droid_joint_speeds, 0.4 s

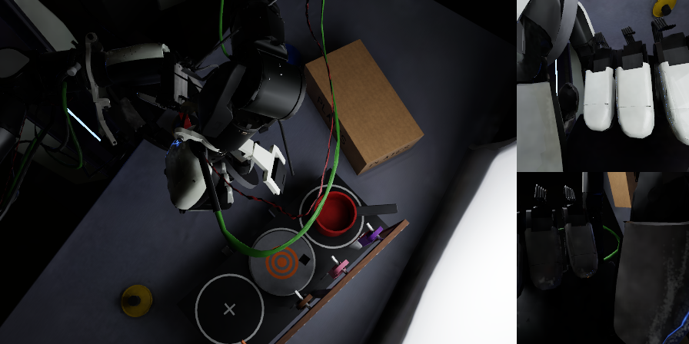R joints -25 -90 18 -114 -73 -33, 316 53 237, 51 4 -86, -38 -89 -27, 45, tips 44 106 70, 47 36 76, 22 74 7, 36 73 -8, 46 74 -26. L joints -10 -86 82 -35 86 147, 408 49 213, -24 52 -82, -37 -83 -42, 8, tips 47 -86 63, 46 -50 66, 24 -71 8, 36 -69 -6, 50 -67 -21. Camera 542 -80 833, -16 23 -96, 82 58 0

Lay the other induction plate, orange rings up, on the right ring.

[0.01, -0.02, 0.00, 0.02, -0.03, -0.01, 0.55, 0.000, 0.000, 0.000, 0.000, 0.000, 0.000, 0.000, 0.000, 0.000, 0.000, 0.000, 0.000, 0.000, 0.000, 0.000, 0.01, 0.03, 0.01, -0.18, -0.06, 0.05, 1.00, 0.000, 0.000, 0.000, 0.000, 0.000, 0.000, 0.000, 0.000, 0.000, 0.000, 0.000, 0.000, 0.000, 0.000, 0.000]
